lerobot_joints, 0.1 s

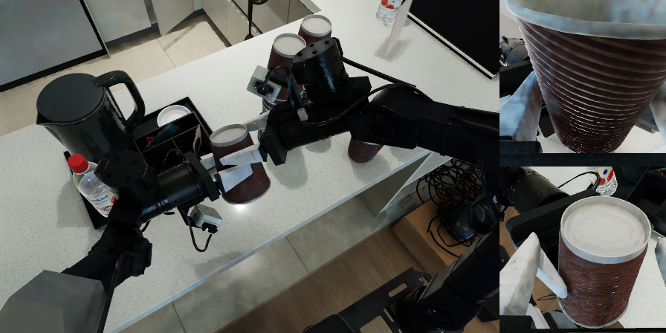R joints 19 97 -78 17 36 0, 355 -106 289, 40 78 -48, 70 -59 -39, 83. L joints -39 124 -79 -46 -49 152, 345 -97 253, 3 -100 0, 84 3 -55, 75. Camera 81 18 736, 44 -24 -87, -47 -88 0
{"right_j1.pos": 18.6, "right_j2.pos": 96.8, "right_j3.pos": -78.4, "right_j4.pos": 16.7, "right_j5.pos": 36.4, "right_j6.pos": 0.4, "right_grip.pos": 85, "left_j1.pos": -38.6, "left_j2.pos": 124.4, "left_j3.pos": -79.1, "left_j4.pos": -46.1, "left_j5.pos": -49.1, "left_j6.pos": 151.5, "left_grip.pos": 76}

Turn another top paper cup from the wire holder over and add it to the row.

{"right_j1.pos": 16.4, "right_j2.pos": 93.7, "right_j3.pos": -80.1, "right_j4.pos": 21.6, "right_j5.pos": 36.4, "right_j6.pos": -4.3, "right_grip.pos": 100, "left_j1.pos": -38.5, "left_j2.pos": 124.6, "left_j3.pos": -79.1, "left_j4.pos": -46.3, "left_j5.pos": -49.1, "left_j6.pos": 139.6, "left_grip.pos": 74}
